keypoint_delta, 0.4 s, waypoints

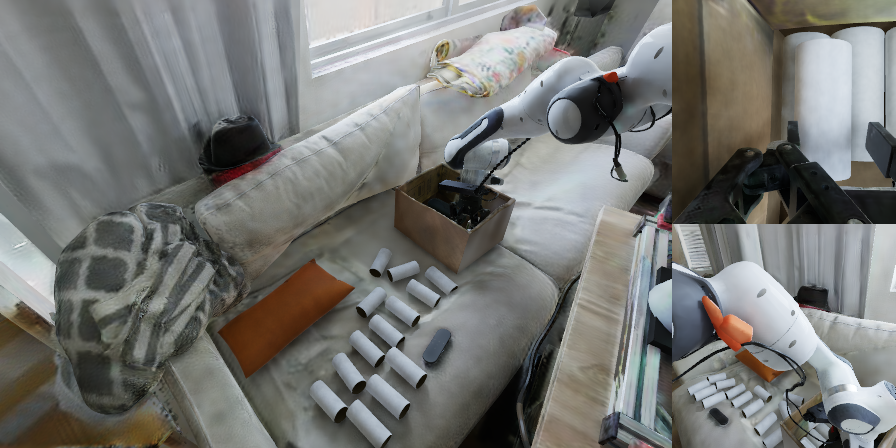R 395 830 780, -10 87 -49, -59 34 73, 53. Camera 1071, -4 70 71, 100 6 0

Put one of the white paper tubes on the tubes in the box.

R472379489529517525494501507
